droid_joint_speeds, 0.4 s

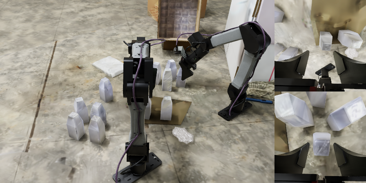R joints 0 83 49 -23 -24 -31, 326 -254 74, 49 41 -77, 63 -77 -1, 78. L joints -39 91 82 -61 3 7, 252 104 153, 22 -24 -94, -72 -70 1, 78. Camera -499 677 836, 65 -48 -59, -59 -81 0

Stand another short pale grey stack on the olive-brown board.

[0.01, 0.03, -0.02, 0.06, 0.01, 0.01, 0.75, 0.40, -0.21, 0.04, -0.26, 0.08, 0.27, 0.09]
